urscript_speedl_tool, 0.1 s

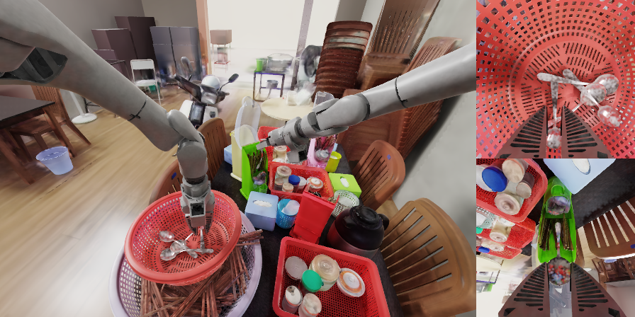R 108 422 680, -39 64 66, -86 -1 -50, 41. L -124 592 394, -3 100 -1, -98 -4 -20, 26. Base. Camera 746, 0 58 81, 100 -1 0

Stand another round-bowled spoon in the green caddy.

speedl(in_tool([0.016, -0.006, 0.020, 0.00, -0.04, 0.02]), a=5) # right
rq_move(255) # right
speedl(in_tool([-0.002, -0.003, 0.018, 0.00, 0.00, 0.00]), a=5) # left
rq_move(200) # left
set_base([0.000, 0.000, 0.00])
